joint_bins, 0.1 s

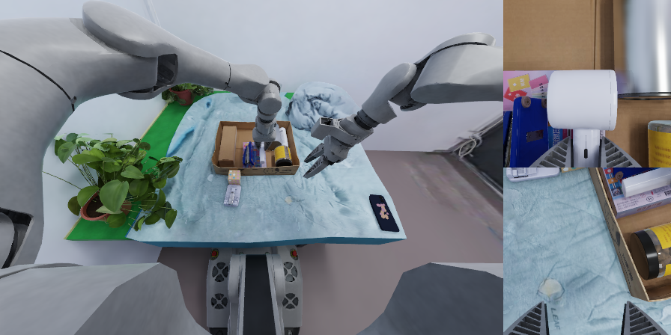R joints 63 -82 -120 -138 48 -59 42, 391 -201 185, 7 29 -95, 97 -26 -1, 69. L joints -46 9 120 -75 -167 18 55, 583 -34 97, 27 -1 -96, -1 -100 1, 24. Base. Head 0 54. Camera 51 26 647, 59 -1 -81, 0 -100 1

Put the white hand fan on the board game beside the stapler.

128 128 128 128 128 128 128 149 130 127 129 130 129 128 127 39 128 128 128 128 128
